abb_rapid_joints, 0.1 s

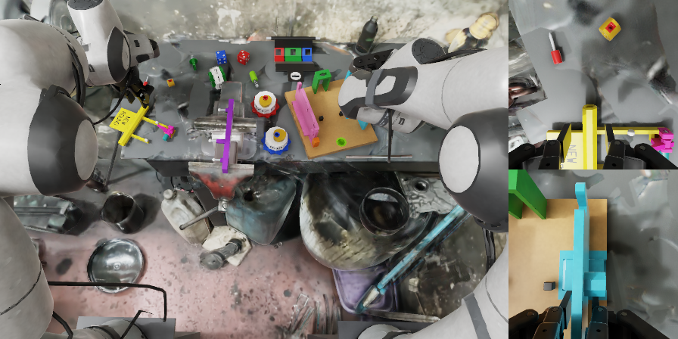R joints -2 29 2 -122 14 165 -31, 635 -302 49, 25 8 -96, 28 -96 -1, 25. L joints -7 34 11 -106 -9 139 30, 645 331 61, 0 -1 -100, -38 -92 1, 41. Camera 72 -2 922, 39 0 -92, 2 -100 1
T_ROB_R: MoveAbsJ [-1.6,29.2,2.0,-122.0,14.5,165.0,-31.0], vmax, fine, tool0;
T_ROB_R: g_MoveTo 24.5;
T_ROB_L: MoveAbsJ [-7.5,34.2,10.6,-105.6,-9.4,138.7,29.9], vmax, fine, tool0;
T_ROB_L: g_MoveTo 41.3;

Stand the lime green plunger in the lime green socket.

T_ROB_R: MoveAbsJ [-1.5,28.4,1.9,-122.2,14.2,164.4,-31.0], vmax, fine, tool0;
T_ROB_R: g_MoveTo 24.3;
T_ROB_L: g_MoveTo 40.8;
